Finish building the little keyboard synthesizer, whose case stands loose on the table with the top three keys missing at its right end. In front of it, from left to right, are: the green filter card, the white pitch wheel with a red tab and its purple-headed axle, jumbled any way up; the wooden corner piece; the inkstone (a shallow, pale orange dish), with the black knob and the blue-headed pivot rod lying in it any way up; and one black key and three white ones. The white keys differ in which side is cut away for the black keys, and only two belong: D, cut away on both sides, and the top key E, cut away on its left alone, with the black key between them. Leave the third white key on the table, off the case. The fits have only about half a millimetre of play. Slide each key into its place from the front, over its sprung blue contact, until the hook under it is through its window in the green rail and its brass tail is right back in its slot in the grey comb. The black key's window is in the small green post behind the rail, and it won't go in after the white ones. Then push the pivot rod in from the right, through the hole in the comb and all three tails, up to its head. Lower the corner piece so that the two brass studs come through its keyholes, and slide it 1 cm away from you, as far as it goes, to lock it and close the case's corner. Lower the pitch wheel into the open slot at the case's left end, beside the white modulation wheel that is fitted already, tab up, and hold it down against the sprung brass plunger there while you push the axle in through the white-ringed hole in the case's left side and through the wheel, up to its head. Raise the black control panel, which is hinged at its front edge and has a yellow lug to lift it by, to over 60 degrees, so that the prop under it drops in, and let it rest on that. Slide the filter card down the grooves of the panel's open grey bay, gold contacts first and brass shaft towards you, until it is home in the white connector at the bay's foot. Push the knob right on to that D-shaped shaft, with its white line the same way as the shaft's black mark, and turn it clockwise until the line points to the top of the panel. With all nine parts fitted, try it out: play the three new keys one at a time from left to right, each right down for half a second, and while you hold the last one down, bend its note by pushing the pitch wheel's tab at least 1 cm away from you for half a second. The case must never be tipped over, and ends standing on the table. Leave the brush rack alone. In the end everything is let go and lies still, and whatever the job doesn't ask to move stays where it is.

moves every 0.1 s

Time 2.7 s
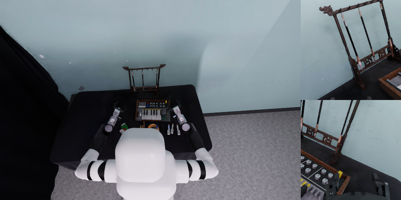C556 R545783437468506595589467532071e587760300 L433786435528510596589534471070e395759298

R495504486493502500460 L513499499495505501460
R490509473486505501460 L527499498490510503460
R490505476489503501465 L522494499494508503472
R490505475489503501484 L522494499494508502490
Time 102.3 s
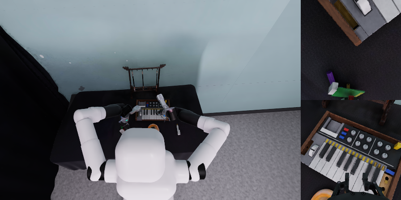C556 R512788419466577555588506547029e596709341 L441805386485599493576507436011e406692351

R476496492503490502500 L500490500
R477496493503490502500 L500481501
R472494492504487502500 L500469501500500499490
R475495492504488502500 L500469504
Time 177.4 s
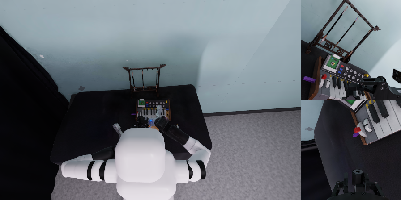C556 R475779394436564542553577464034e580756321 L473779389541513590573436476023e379745298

R499502498 L498497503
R500503498 L498497503
R500503498 L498497503
R500503498 L498497503
R510493492 L498497503
R520484486 L498497503
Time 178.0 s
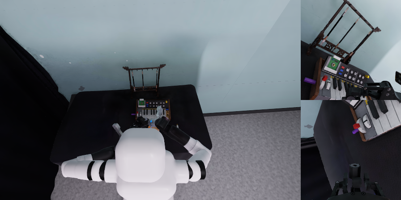C556 R476777390435565540554576464035e581756320 L472779390540513591574437477023e380745298

R519485496
R519498511507497499465e510500490 L502502512497498505490
R524505521512492498465e513497489 L503505525493495509490
R529513528513492496477 L505500532493494509490
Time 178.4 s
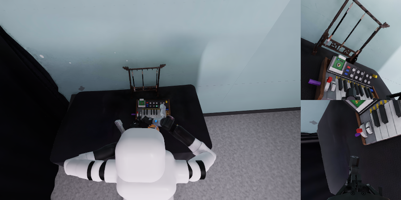C556 R482775392432561541557579476003e586754317 L472781395535521591579441483023e382746301

R527514530514492496500 L505500533493494509490
R525514530514492496500 L505500533493494509490
R525515530514492496500 L505501533493494509490
R525515530514492496500 L504498520500504523490
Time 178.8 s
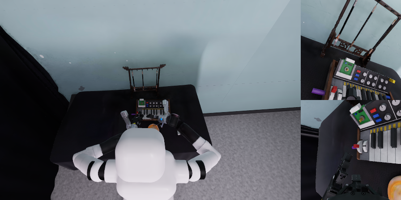C556 R491780404428554544562578505000e592750317 L474783409522537590590458496023e390750313

R526515529514492496500 L503496507507514536490
R525514529515492496500 L501499500509517540490
R525514530515492496500 L501500499509517540490
R525514529515493496500 L501499500509517541490e497486514
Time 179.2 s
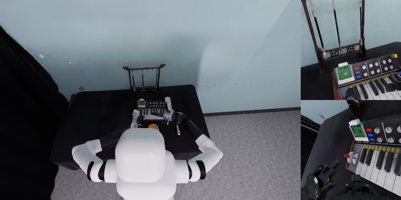C556 R499786414424548545563571531000e593747319 L474782410521537591594516471023e389743321

R525514530515493496500 L501499500509517541490e498486514
R525513529515493496500 L502500499508517540490
R524512530516493496500 L501500499508517540490
R515507519509496497500 L502502512500508527490
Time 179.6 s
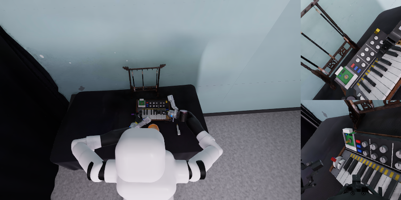C556 R508791423422542545562559551000e593744324 L474783410520539590562566458023e390737328

R507502509 L502505525493498514490
R502498504 L505501531492496509490
R503500503 L505501527493496508490
R503500503 L504499521495497505490
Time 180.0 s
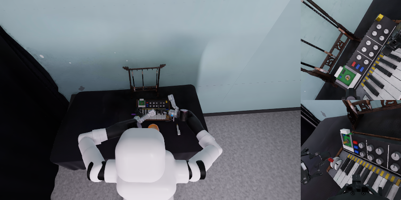C556 R508791425422543545562559552000e592744325 L475785421509551586554570453023e398736336

R502499502 L504501516496498504490
R501499501 L501501514496498504490
L502502511496499504490
L502501510497499503490
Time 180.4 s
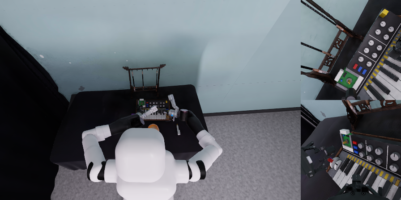C556 R509791425422543546562558552000e592744325 L475785426504556583552570451023e403735341

L502501508498499502490
L501501507498499502490e508489511
L501501505498499502490e507486512
L500500506
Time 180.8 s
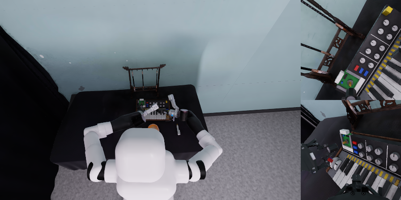C556 R509791425422543546562558552000e592744325 L476786429501558582551570450023e406731344

L501503505
L500504502
L501502500
hold
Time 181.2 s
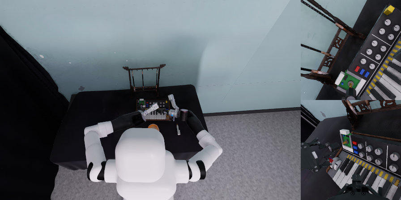C556 R509791425422543546562558552000e592744325 L476786430501558582551570450023e407731344

hold
L501503502500496496490
L501505504500493491490
L501507503500491488490
L499508503501490489490
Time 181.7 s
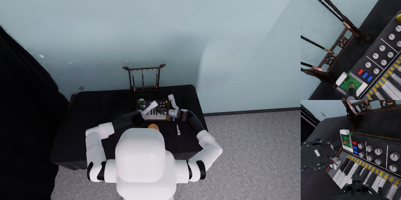C556 R509791425422543546562558552000e592744325 L476787432499556583564564457023e408735343

L500509503500491489490
L501509503500491488490e506510496
L500506504500494493490
L500505503
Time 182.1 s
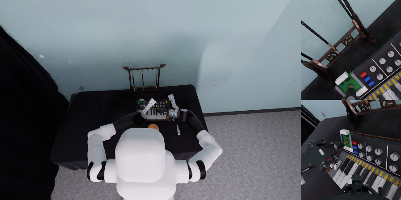C556 R509791425422543546562558552000e592744325 L476790434498556582575555464023e410738342

L500503501
L499501501
L501501501
L502501501
L500502501
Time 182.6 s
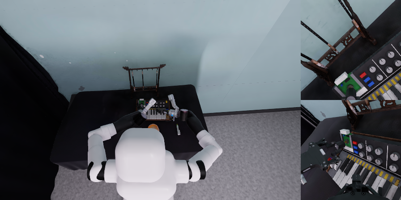C556 R509791425422543546562558552000e592744325 L476790434498557582575555464023e411738342

L498502500
L499502500
L500502500
L499502501
L497503501
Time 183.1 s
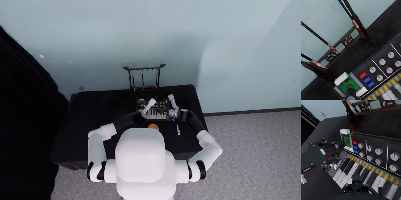C556 R509791425422543546562558552000e592744325 L476790434498556583576555464023e411738342

L498503501
L499503502
L499503501
L498503500
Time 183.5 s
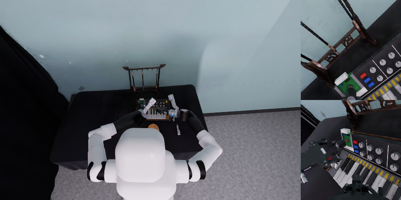C556 R509791425422543546562558552000e592744325 L477790435498556583576555464023e411738342

L498503500
L498503500
L498503500
L498503499
L498503499
L498503500
L498503500
L498503499
L498503499
L498503499
L498503500
L498499495500503504490
L498495489500505507490
L499492488500508511490
L500491490500510513490
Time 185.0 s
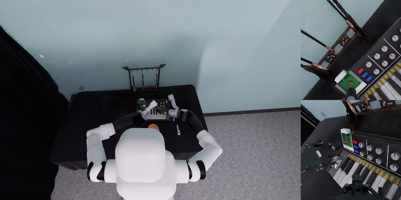C556 R509791425422543546562558552000e592744325 L476788431499556583565563458023e409736343

L500491491500510514490
L500491491500510514490
L500496496500506508490
L499500503e499487507
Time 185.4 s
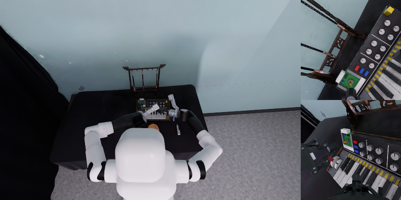C556 R509791425422543546562558552000e592744325 L476786429499556583551571452023e407731345

L499503503e500490505
L499499502
hold
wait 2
L500504504500505506490
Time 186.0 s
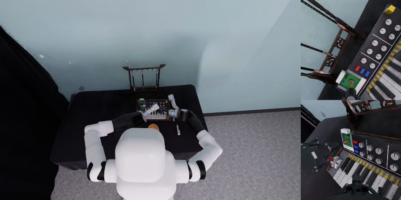C556 R509791425422543546562558552000e592744325 L476786430500556583549573451023e408728346

L500507508500510512490
L498507512501511515490
L498506511501510514490
L499504507501506509490
